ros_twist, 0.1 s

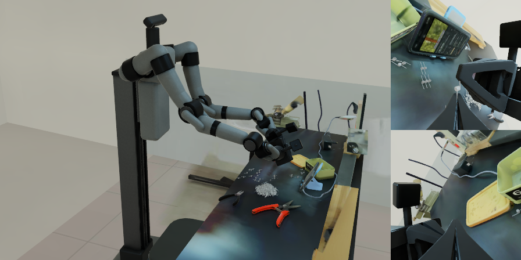R 662 -49 106, 40 91 -12, 48 -32 -81, 0. L 636 -35 89, 54 -81 -24, -39 -49 78, 1. Base. Camera 800 -1801 816, -28 90 -34, 95 30 0

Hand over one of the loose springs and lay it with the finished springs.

right_twist: {linear: {x: -0.001, y: 0.006, z: 0.003}, angular: {x: -0.03, y: -0.03, z: 0.01}}
right_gripper: {position: 0.016}
left_twist: {linear: {x: 0.000, y: 0.000, z: 0.000}, angular: {x: 0.00, y: 0.00, z: 0.00}}
left_gripper: {position: 0.000}
cmd_vel: {linear: {x: 0.000, y: 0.000}, angular: {z: 0.00}}
